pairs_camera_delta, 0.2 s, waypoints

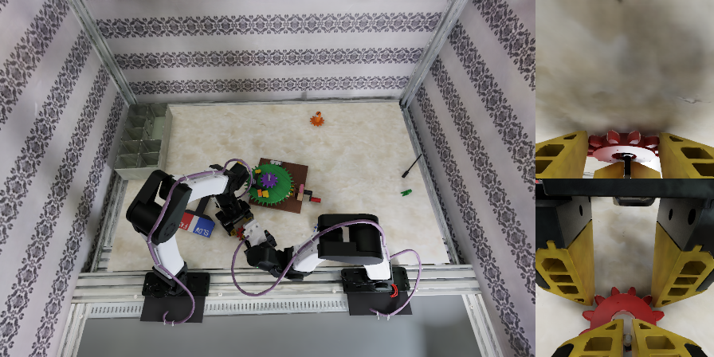R -66 184 975, -55 -38 75, 78 -55 30, 4. L -90 166 994, 25 72 64, 79 -54 30, 43. Camera 957, -1 -50 -87

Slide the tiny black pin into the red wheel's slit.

R: position x=+4 y=+3 z=-1 rotation rx=-0.6 ry=+0.7 rz=-0.5 grip=-4 | L: position x=-1 y=+0 z=+0 rotation rx=+0.0 ry=-0.2 rz=-0.1 grip=-7
